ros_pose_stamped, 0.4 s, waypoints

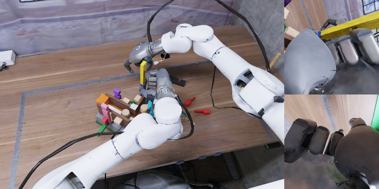R 673 -24 116, 0 7 -100, -76 -65 -4, 25, tips -31 -140 247, -30 -176 249, -8 -135 151, 11 -139 143, 32 -146 135. L 551 -30 193, 63 60 -49, 72 -69 8, 20, tips -20 153 238, -20 180 239, 0 141 147, 18 144 139, 35 150 128. Camera 48 86 883, 55 -12 -83, -21 -98 0
right_pose: {position: {x: 0.6735, y: -0.0238, z: 0.1156}, orientation: {x: -0.908, y: 0.417, z: 0.014, w: 0.030}}
right_gripper: {position: 0.0254}
right_thumb: {thumb_x: -0.0309, thumb_y: -0.1402, thumb_z: 0.2469}
right_index: {index_x: -0.0300, index_y: -0.1759, index_z: 0.2493}
right_middle: {middle_x: -0.0082, middle_y: -0.1348, middle_z: 0.1514}
right_ring: {ring_x: 0.0110, ring_y: -0.1385, ring_z: 0.1429}
right_little: {little_x: 0.0323, little_y: -0.1460, little_z: 0.1352}
left_pose: {position: {x: 0.5506, y: -0.0297, z: 0.1928}, orientation: {x: -0.786, y: -0.357, z: -0.478, w: 0.165}}
left_gripper: {position: 0.0199}
left_thumb: {thumb_x: -0.0203, thumb_y: 0.1525, thumb_z: 0.2381}
left_index: {index_x: -0.0198, index_y: 0.1803, index_z: 0.2390}
left_middle: {middle_x: 0.0002, middle_y: 0.1412, middle_z: 0.1465}
left_ring: {ring_x: 0.0179, ring_y: 0.1445, ring_z: 0.1386}
left_little: {little_x: 0.0354, little_y: 0.1500, little_z: 0.1283}

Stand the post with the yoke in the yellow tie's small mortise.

right_pose: {position: {x: 0.6735, y: -0.0239, z: 0.1155}, orientation: {x: -0.908, y: 0.417, z: 0.014, w: 0.031}}
right_gripper: {position: 0.0245}
right_index: {index_x: -0.0300, index_y: -0.1761, index_z: 0.2494}
right_middle: {middle_x: -0.0083, middle_y: -0.1349, middle_z: 0.1513}
left_pose: {position: {x: 0.5496, y: -0.0289, z: 0.1893}, orientation: {x: -0.787, y: -0.358, z: -0.475, w: 0.167}}
left_gripper: {position: 0.0000}
left_thumb: {thumb_x: -0.0203, thumb_y: 0.1524, thumb_z: 0.2382}
left_index: {index_x: -0.0200, index_y: 0.1811, index_z: 0.2392}
left_ring: {ring_x: 0.0179, ring_y: 0.1445, ring_z: 0.1385}
